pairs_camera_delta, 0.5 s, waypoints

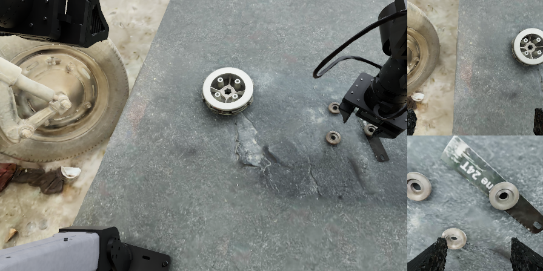R 298 -21 541, 11 42 90, 77 54 -35, 53. L -173 -140 367, 21 -6 98, 97 17 -19, 94. Camera 568, -11 -40 -91

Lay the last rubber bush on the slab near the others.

R: position x=+31 y=-10 z=-7 rotation rx=+0.5 ry=+0.9 rz=+1.9 grip=+1 | L: position x=+0 y=+0 z=+0
